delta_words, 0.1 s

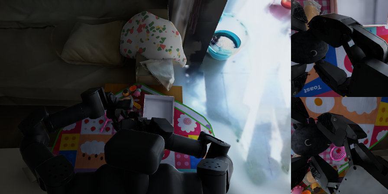R -78 1176 401, -49 82 31, 4 -33 94, 62. L -97 1176 400, 38 90 -23, -17 -17 -97, 63. Camera 1307, 1 90 44, 100 -1 0

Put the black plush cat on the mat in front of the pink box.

R right 0 close 41 L right 0 close 34
